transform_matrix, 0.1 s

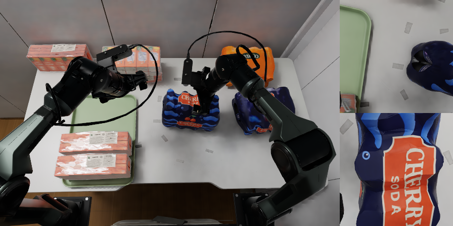R 352 -112 185, 6 28 -96, 99 -14 2, 100. L 346 108 259, 36 -21 -91, 19 -94 29, 100. Camera 2 -2 862, 40 -3 -92, -1 -100 2
right matrix: 0.126 0.990 0.057 0.352 0.950 -0.137 0.282 -0.112 0.287 0.019 -0.958 0.185; gripper: 0.100
left matrix: 0.914 0.193 0.357 0.346 0.279 -0.937 -0.209 0.108 0.294 0.290 -0.911 0.259; gripper: 0.100

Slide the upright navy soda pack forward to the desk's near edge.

right matrix: 0.132 0.990 0.047 0.349 0.950 -0.140 0.280 -0.110 0.284 0.008 -0.959 0.170
left matrix: 0.914 0.193 0.356 0.346 0.279 -0.937 -0.209 0.108 0.294 0.290 -0.911 0.259
